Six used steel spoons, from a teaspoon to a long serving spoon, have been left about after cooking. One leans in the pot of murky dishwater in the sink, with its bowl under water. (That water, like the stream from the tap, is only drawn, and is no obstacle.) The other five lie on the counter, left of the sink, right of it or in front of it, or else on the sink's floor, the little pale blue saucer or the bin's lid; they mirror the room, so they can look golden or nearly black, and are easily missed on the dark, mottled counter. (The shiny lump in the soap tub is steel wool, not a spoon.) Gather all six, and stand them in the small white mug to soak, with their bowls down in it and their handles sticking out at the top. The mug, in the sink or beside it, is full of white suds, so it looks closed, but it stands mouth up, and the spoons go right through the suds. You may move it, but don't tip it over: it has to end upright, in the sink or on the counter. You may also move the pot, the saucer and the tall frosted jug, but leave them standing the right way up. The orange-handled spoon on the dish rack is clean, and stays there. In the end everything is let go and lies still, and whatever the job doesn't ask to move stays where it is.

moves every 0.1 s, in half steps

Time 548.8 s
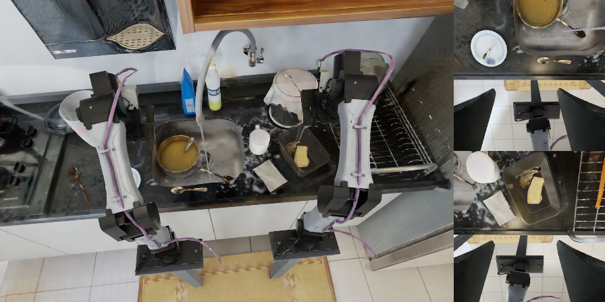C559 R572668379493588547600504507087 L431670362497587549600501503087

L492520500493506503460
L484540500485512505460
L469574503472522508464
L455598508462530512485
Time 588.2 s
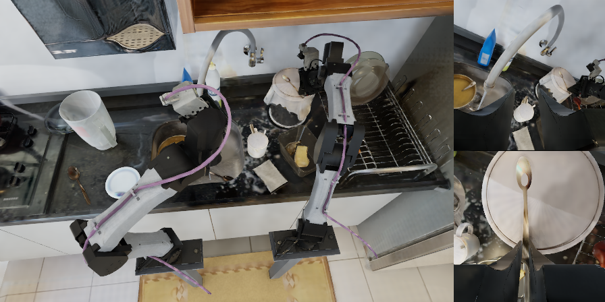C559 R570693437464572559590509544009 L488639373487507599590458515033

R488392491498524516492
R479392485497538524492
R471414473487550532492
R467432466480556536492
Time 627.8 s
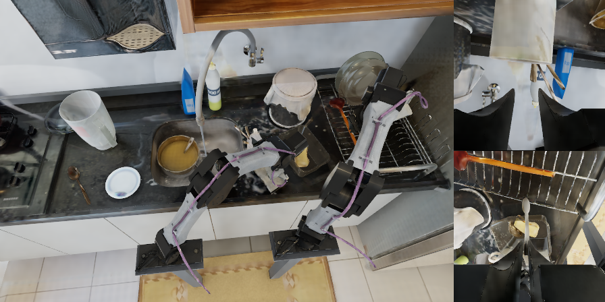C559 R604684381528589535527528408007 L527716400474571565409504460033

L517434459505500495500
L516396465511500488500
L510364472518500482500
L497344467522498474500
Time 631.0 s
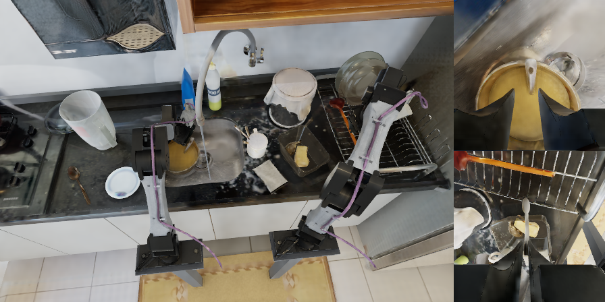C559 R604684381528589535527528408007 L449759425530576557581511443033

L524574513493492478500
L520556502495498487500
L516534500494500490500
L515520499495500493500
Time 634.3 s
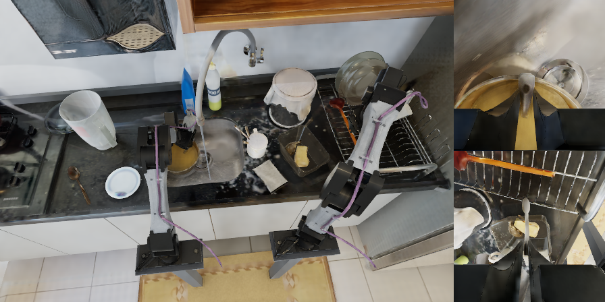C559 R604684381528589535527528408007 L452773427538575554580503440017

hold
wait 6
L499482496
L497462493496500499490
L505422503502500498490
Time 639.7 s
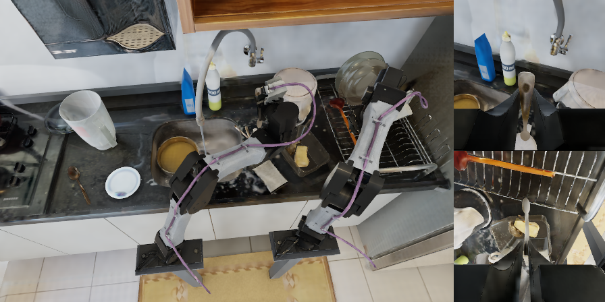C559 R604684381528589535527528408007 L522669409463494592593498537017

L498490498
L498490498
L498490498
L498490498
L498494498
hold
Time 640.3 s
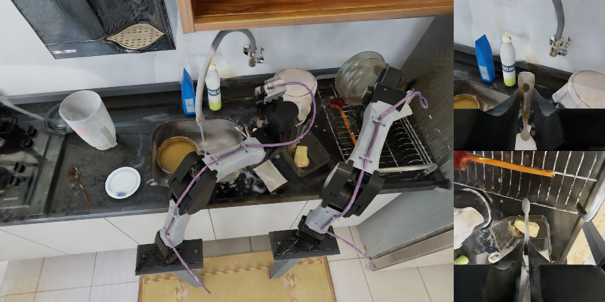C559 R604684381528589535527528408007 L521667409463493592593497537017

hold
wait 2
L500520500
L500540500
L500570500
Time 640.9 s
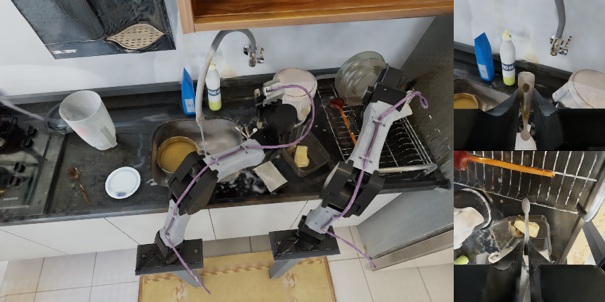C559 R604684381528589535527528408007 L521669408462493592593496537017

L500590500
L502610500497500505490
L507624504494500509490
L510632508491500512490
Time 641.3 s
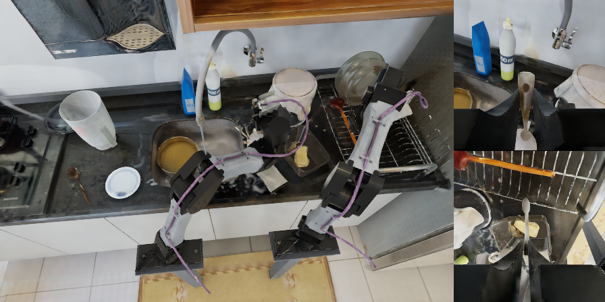C559 R604684381528589535527528408007 L520682408462492592592491537017

L510632508491500512490
L509616506492500510490
L507602506492500510490
L507588506494500509490
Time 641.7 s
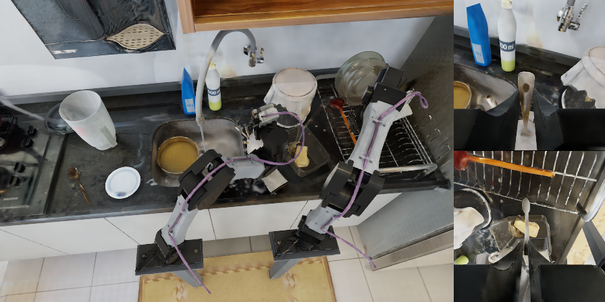C559 R604684381528589535527528408007 L521695408462492592593493537017

L505582505494500507490
L503568505494500509490
L503554503494500509490
L503544505494500509517
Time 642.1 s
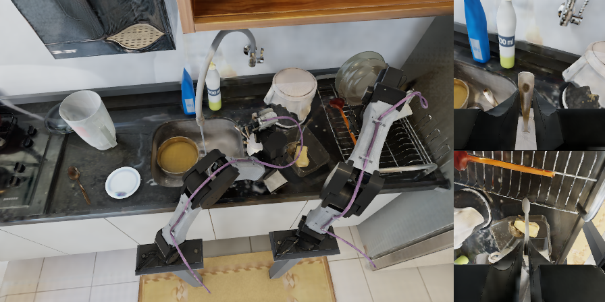C559 R604684381528589535527528408007 L521699408462492592592493537018

L503544503492500508517
L503544505492500508514
L503542505494500507500
L503534503
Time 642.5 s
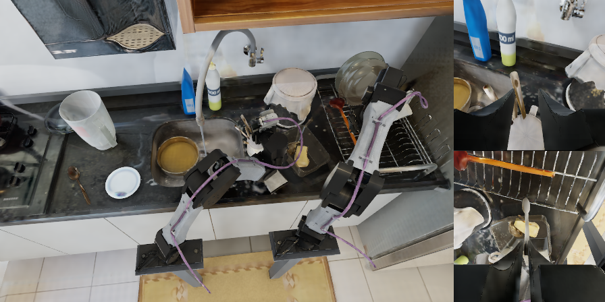C559 R604684381528589535527528408007 L521702408462493592593497537033

L502522502
L500506502
hold
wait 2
L513496478
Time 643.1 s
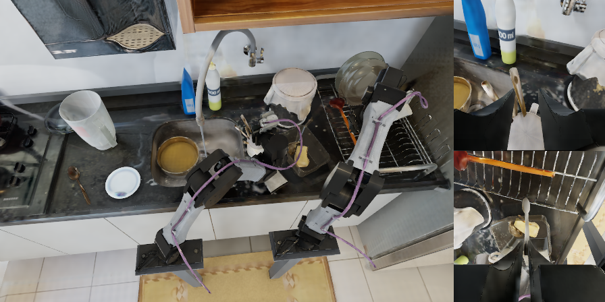C559 R604684381528589535527528408007 L521704408462493592593497537033

L524492456
L522466431
L511438416
L476412417498498502500
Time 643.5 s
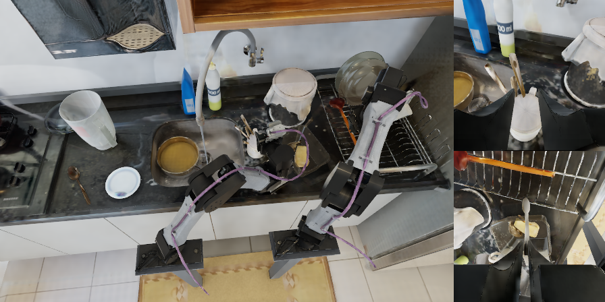C559 R604684381528589535527528408007 L526704398465494594594501535033

L448388421499498496500
L413404431499498494500
L395430439501500488500
L370466450496500489500
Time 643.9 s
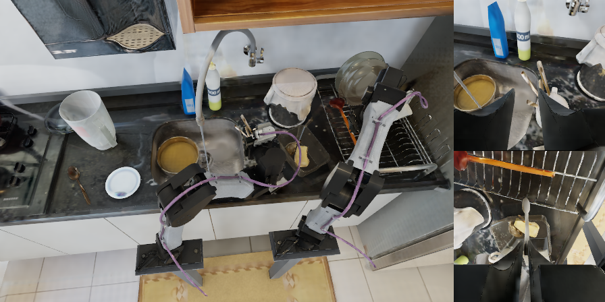C559 R604684381528589535527528408007 L512693385466497594594508534033

L355484463495500487500
L348490476497500479500
L348498482495500474500
L353508481491500475500
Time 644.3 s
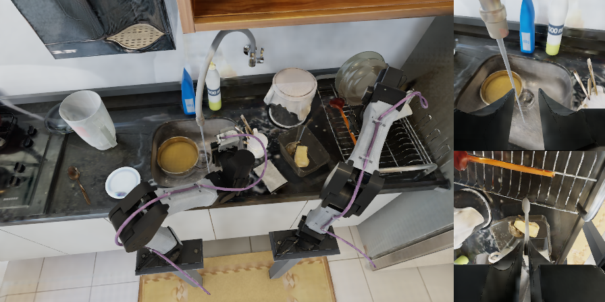C559 R604684381528589535527528408007 L483695379463505593593510536033

L356516482487500475500
L359520487483500474500
L363526490479498473500
L368532493475498474500
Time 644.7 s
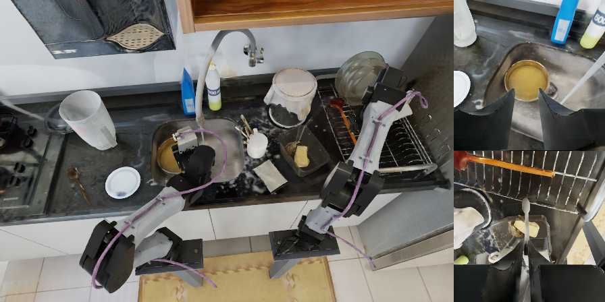C559 R604684381528589535527528408007 L454700376456521587590507544033

L374538494469498473500
L379540491465500474500
L383534490465502472500
L387518493469506473500
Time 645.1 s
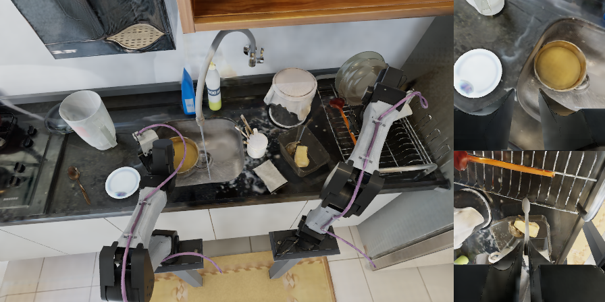C559 R604684381528589535527528408007 L428711369450547572584507554033

L384508495471508473500
L382512488471510475500
L377512483473512475500
L374512478474512478500
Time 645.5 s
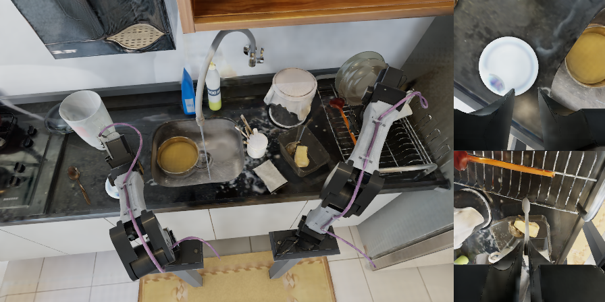C559 R604684381528589535527528408007 L407718363453568557580506559033

L368510475476514478500
L367512470480514481500
L362514467483514484500
L364516465485514486500
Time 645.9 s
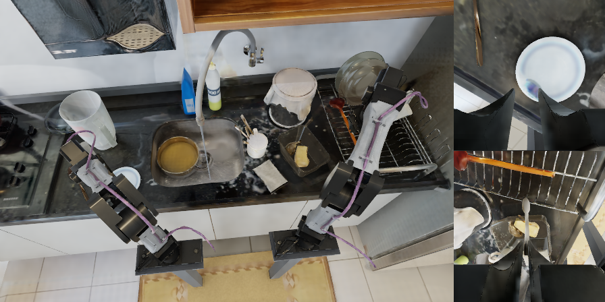C559 R604684381528589535527528408007 L383727353467586540579502561033

L365520464486514489500
L382528467490514492500
L398538469493512494500
L437544488498512502500
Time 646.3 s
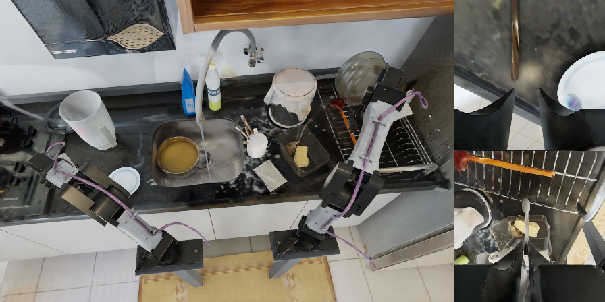C559 R604684381528589535527528408007 L366736345476592532580500560033

L466546505503510505500
L483522513505510507500
L499510504502506500500
hold
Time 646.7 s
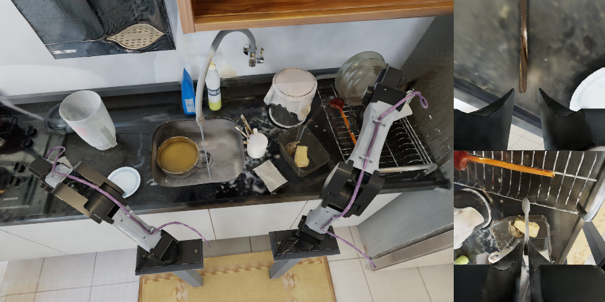C559 R604684381528589535527528408007 L362741346474591533581502559033

hold
hold
L488500508504508501500
L479504512504510501500
L478508514503510503500
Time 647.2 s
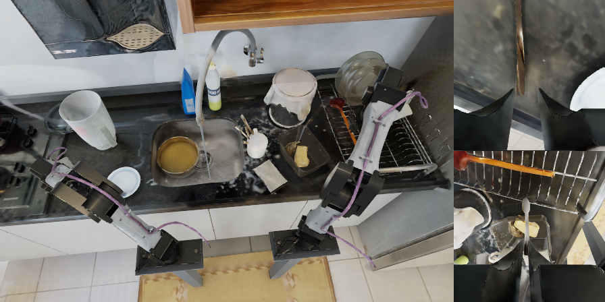C559 R604684381528589535527528408007 L363743346477591534583500556033

L472504514505506505500
L475502513505504507500
L477508509505502507500
L480508506503502505500
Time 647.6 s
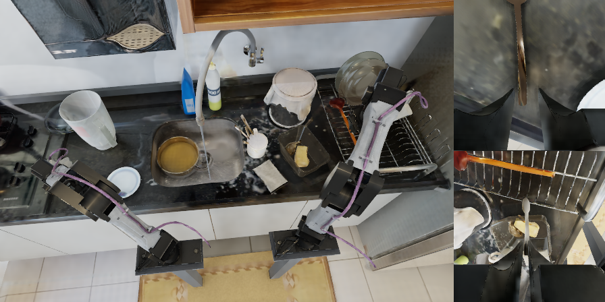C559 R604684381528589535527528408007 L361746348476590535584501554033

L489510504
L492506500
L492504500
L492504500
L492504500
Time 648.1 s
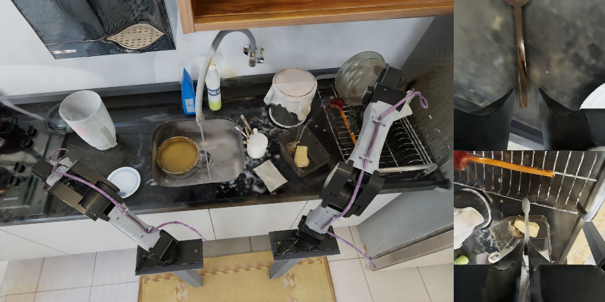C559 R604684381528589535527528408007 L360746348476590535584501554033

L492504500
L494504501
L494504499502500500467
L494504499502500500467
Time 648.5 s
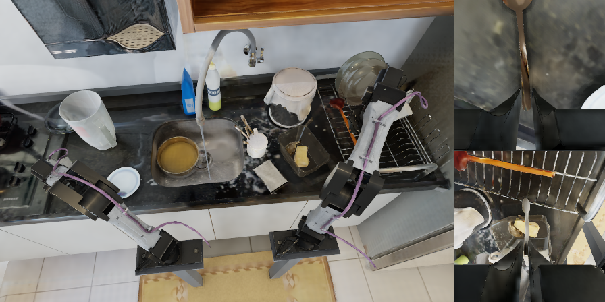C559 R604684381528589535527528408007 L360746349476590537585501553014

L497504495498500500486
L497504493498498500489
L497504495498498502489
L497504495498498502489
L497504495
L497504495
L497504493
L497504495
L497504495
L497504495
L497504495
L497504493
L495472495498496500490
L491438496500494498490
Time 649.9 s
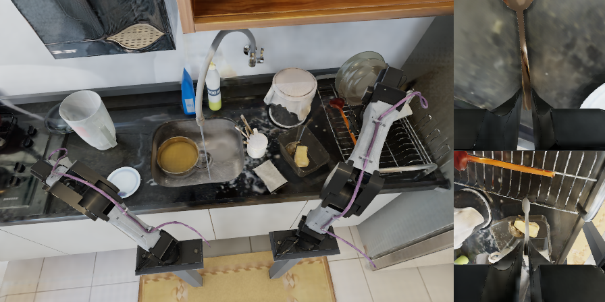C559 R604684381528589535527528408007 L361746348478591536584499554012

L511402488495506505490
L527374490493518515490
L557352484488536526490
L572340481487550538490
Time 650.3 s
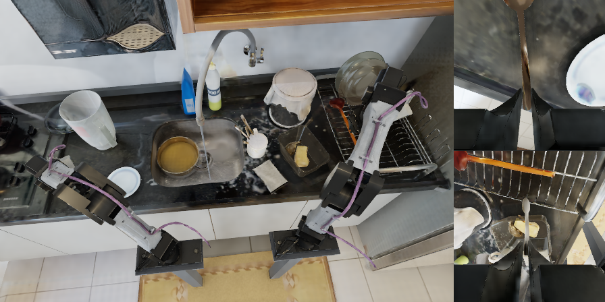C559 R604684381528589535527528408007 L367736342483594530587500549012

L600354482483562539490
L618378475478568536490
L621396480476570536490
L618404487480570536490
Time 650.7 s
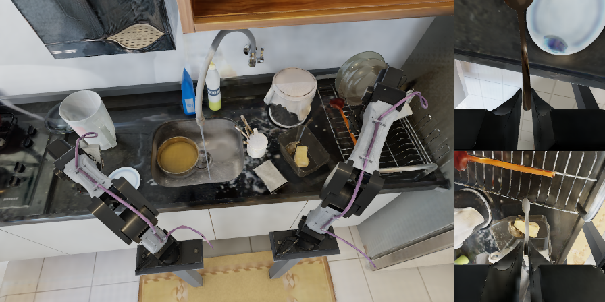C559 R604684381528589535527528408007 L388714340479594527598519510012

L615408501483570539490
L611412507485568538490
L608420512489566539490
L602424513492564537490
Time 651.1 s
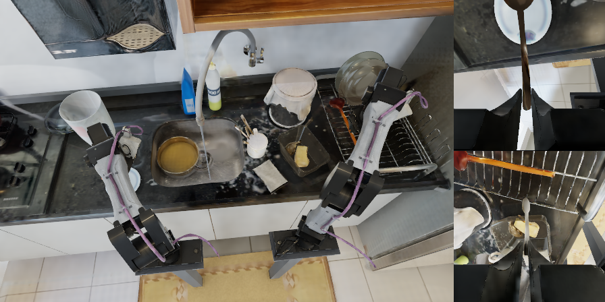C559 R604684381528589535527528408007 L405703343476593528591532473012

L599428514494562536490
L595426515496560536490
L591418523504558538490
L591410524510558537490
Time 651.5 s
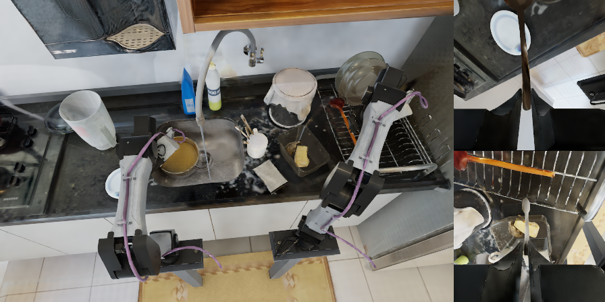C559 R604684381528589535527528408007 L427695348475592531562539432012

L593412525513556536490
L594414527515554534490
L599420533515552534490
L600424537515550534490
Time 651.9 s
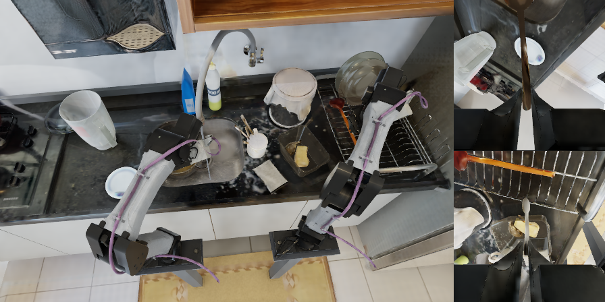C559 R604684381528589535527528408007 L447685355474588540524546414012

L606422540517550535490
L609416543519552535490
L613410546522552538490
L614406550524554538490
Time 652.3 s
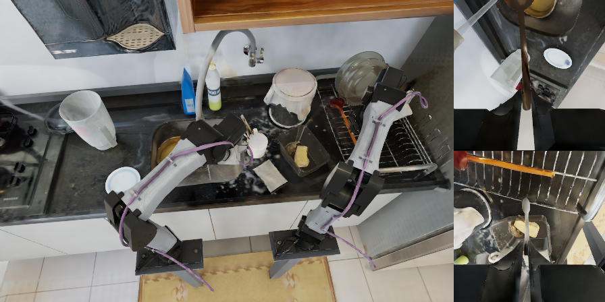C559 R604684381528589535527528408007 L469676363473582551486549414012

L616404559525554543490
L615402563527554545490
L611404572526552549490
L608404575525552553490
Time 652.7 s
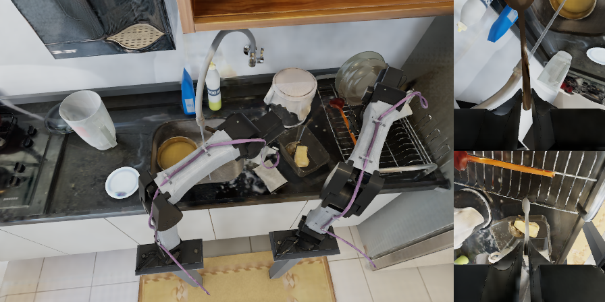C559 R604684381528589535527528408007 L492667376473572564451547427012

L604408583524550557490
L604410585524550559490
L597426581519548560490
L589438571515544561490
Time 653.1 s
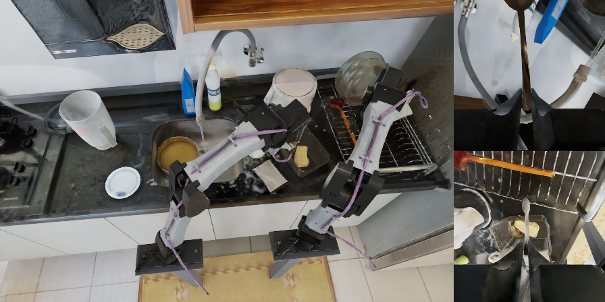C559 R604684381528589535527528408007 L512660392474559576423536447012

L576470556512536554490
L565496547510528547490
L529504519507516532490
L497510495503506521490
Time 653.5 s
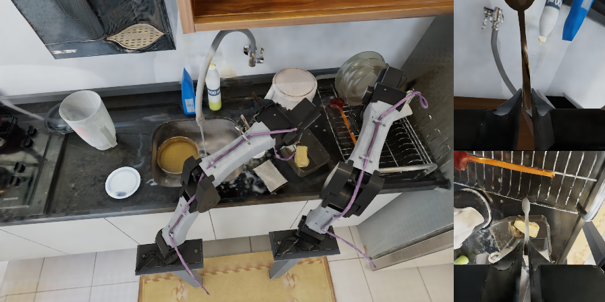C559 R604684381528589535527528408007 L524664400475553581411520460012

L485494484504500511490
L483466484508498502490
L483448484511498496490
L483448484513498495490
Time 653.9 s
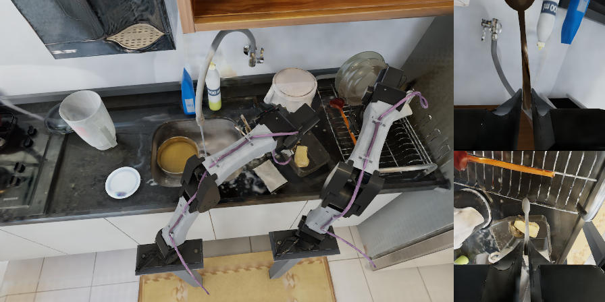C559 R604684381528589535527528408007 L524669400473554580410515460012

L483448484513498495490
L483448484512498494490
L485448484512498494490
L489458485509498496490
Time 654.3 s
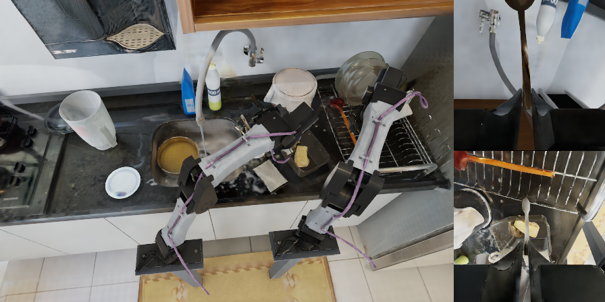C559 R604684381528589535527528408007 L522664399473551582410518460012

L496478491
L503496497
hold
L504502501
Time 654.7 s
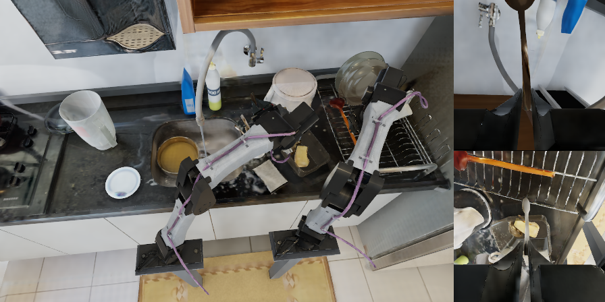C559 R604684381528589535527528408007 L521662398473549583410518460012

hold
L503502503
L503504503
L503506503
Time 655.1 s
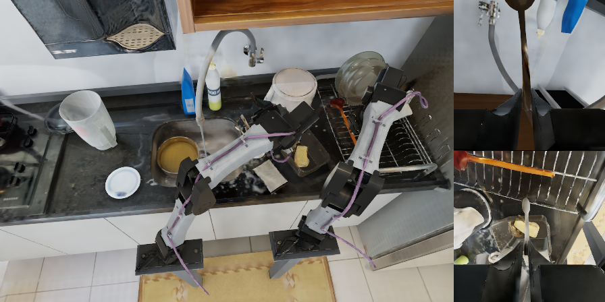C559 R604684381528589535527528408007 L521661398473549583410519460012

L503506503
L503508503
L503510503
L503510503
L504510501
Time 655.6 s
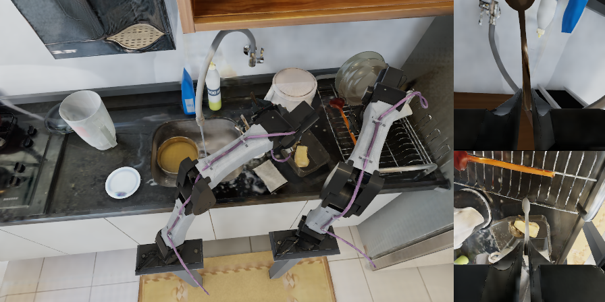C559 R604684381528589535527528408007 L521661398474549583411520460012

L502510502
L502506500
L500504500
L500504500
L500520500
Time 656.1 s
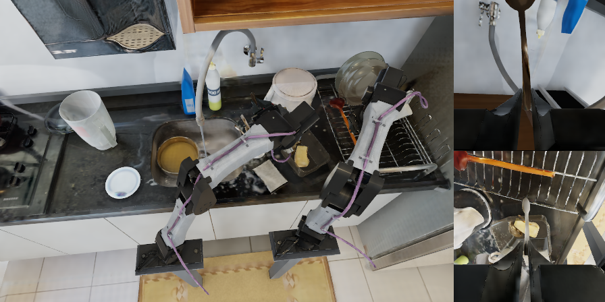C559 R604684381528589535527528408007 L522661398473549583410519460012

L498534500
L490572510493500505490
L479592522488500506490
L478594518489500504490
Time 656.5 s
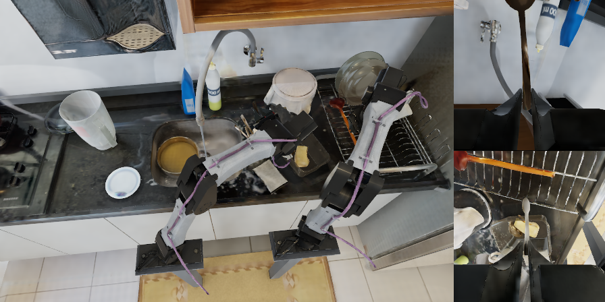C559 R604684381528589535527528408007 L524673400473550582410517460012

L477592513491500502490
L481580504
L484572496
L484560496
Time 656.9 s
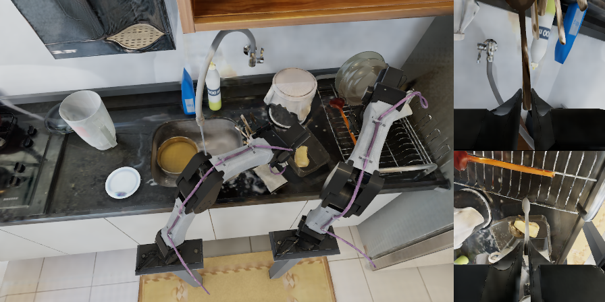C559 R604684381528589535527528408007 L523691402473553581410516459012

L486554499
L486546499
L488544499
L488532499
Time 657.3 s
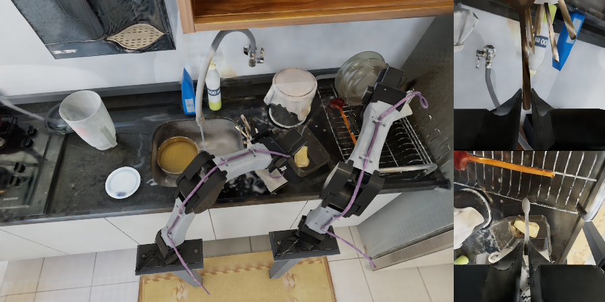C559 R604684381528589535527528408007 L522697401474552581410518459012

L487522501497500505490
L489518502497500505522
L489516502497500505522
L487516501497500505517
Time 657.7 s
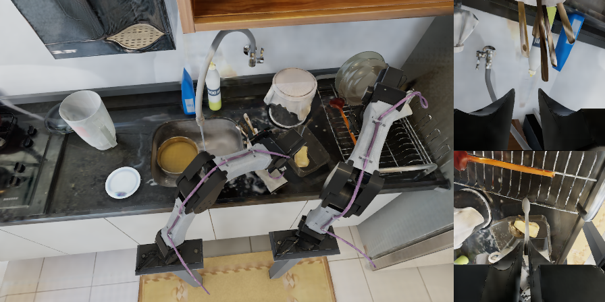C559 R604684381528589535527528408007 L522698401474552581410518459033

L487516501497500505500
L489512502497500505500
L493506503
L496504501
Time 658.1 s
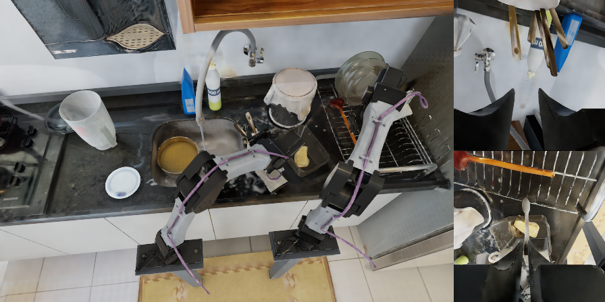C559 R604684381528589535527528408007 L521699401473553580410515459033

hold
hold
hold
hold
L508490481
